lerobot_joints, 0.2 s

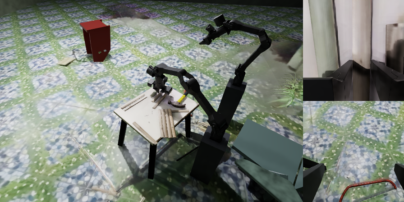R joints 0 70 74 -45 0 -1, 351 -308 289, 76 0 -65, 2 -100 1, 86. L joints -17 148 132 -69 11 76, 483 128 14, 2 -21 -98, -100 5 -3, 21. Camera 13 1044 862, 38 -64 -67, -86 -51 0
{"right_j1.pos": 0.2, "right_j2.pos": 69.6, "right_j3.pos": 74.3, "right_j4.pos": -45.0, "right_j5.pos": -0.4, "right_j6.pos": -1.1, "right_grip.pos": 100, "left_j1.pos": -17.0, "left_j2.pos": 147.7, "left_j3.pos": 132.0, "left_j4.pos": -69.4, "left_j5.pos": 11.1, "left_j6.pos": 75.5, "left_grip.pos": 25}

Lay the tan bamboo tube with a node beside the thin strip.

{"right_j1.pos": 0.2, "right_j2.pos": 69.6, "right_j3.pos": 74.3, "right_j4.pos": -45.0, "right_j5.pos": -0.4, "right_j6.pos": -1.1, "right_grip.pos": 100, "left_j1.pos": -17.0, "left_j2.pos": 146.4, "left_j3.pos": 132.4, "left_j4.pos": -69.9, "left_j5.pos": 11.0, "left_j6.pos": 75.5, "left_grip.pos": 18}
